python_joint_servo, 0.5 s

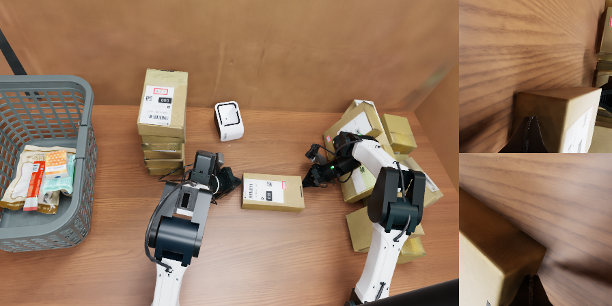R joints -8 134 101 -70 -35 -25, 407 -213 26, -7 59 -81, 19 -79 -59, 0. L joints -15 123 62 14 43 -49, 424 10 28, 30 -80 -52, 9 -51 85, 0. Camera -17 198 921, 52 -16 -84, -9 -99 13
right.servo_j([-0.147, 2.339, 1.761, -1.226, -0.616, -0.439])
right.gripper.move(0.000)
left.servo_j([-0.260, 2.145, 1.087, 0.246, 0.749, -0.852])
left.gripper.move(0.000)

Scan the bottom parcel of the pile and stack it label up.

right.servo_j([-0.048, 2.221, 1.726, -1.147, -0.868, -0.848])
left.servo_j([-0.193, 1.984, 0.802, 0.698, 0.907, -0.673])
